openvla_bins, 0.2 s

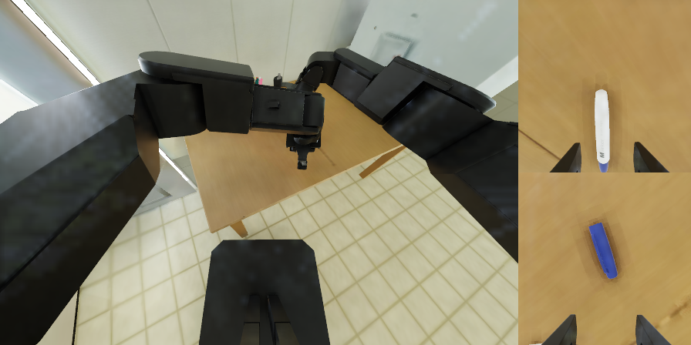R 125 -235 571, -25 42 87, 27 -83 48, 35. L 152 -84 530, 18 28 94, -98 -7 21, 31. Base. Camera 470, 0 -50 -87

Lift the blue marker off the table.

128 128 128 128 128 128 90 130 126 130 128 129 127 83 128 128 128
